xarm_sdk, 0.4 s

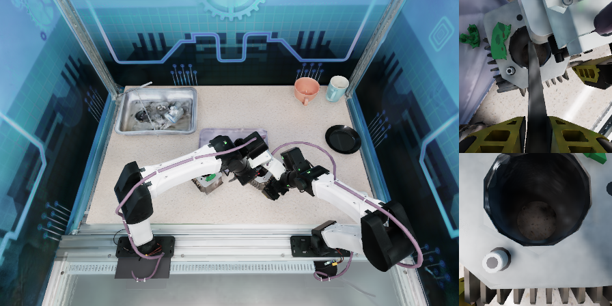R 223 -151 65, 31 40 -86, 78 -62 -1, 81. L 213 -55 164, 21 -29 -93, -85 -53 -3, 17. Camera -169 2 960, 50 1 -86, 0 -100 -1
right.set_servo_cartesian([223.5, -151.1, 65.3, -179.4, -30.5, 51.3])
right.set_gripper_position(737)
left.set_servo_cartesian([213.1, -55.0, 164.0, -177.9, -20.8, -58.8])
left.set_gripper_position(157)

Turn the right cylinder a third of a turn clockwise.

right.set_servo_cartesian([219.9, -157.2, 66.4, -180.1, -29.7, 50.8])
right.set_gripper_position(422)
left.set_servo_cartesian([209.8, -60.9, 148.5, -177.5, -21.0, -58.3])
left.set_gripper_position(0)
